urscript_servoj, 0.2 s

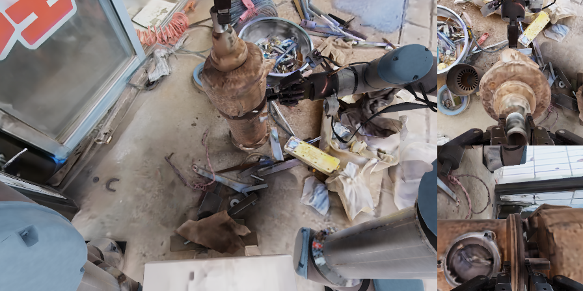R joints 73 -82 109 -61 -24 -58, 468 -134 262, -5 97 -22, 1 22 97, 19. L joints -115 -108 -43 -117 86 -116, 463 3 508, 1 -7 -100, -100 -3 -1, 26. Camera 79 4 754, 41 1 -91, 2 -100 -1
servoj([1.2738, -1.4265, 1.9105, -1.0570, -0.4145, -1.0092]) # right
rq_move(200) # right
servoj([-2.0074, -1.8786, -0.7445, -2.0468, 1.4993, -2.0295]) # left
rq_move(179) # left

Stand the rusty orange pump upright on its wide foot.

servoj([1.2470, -1.3729, 1.8743, -0.9419, -0.4353, -1.1409]) # right
rq_move(254) # right
servoj([-2.0317, -1.9104, -0.7117, -2.0424, 1.4771, -2.0717]) # left
rq_move(255) # left
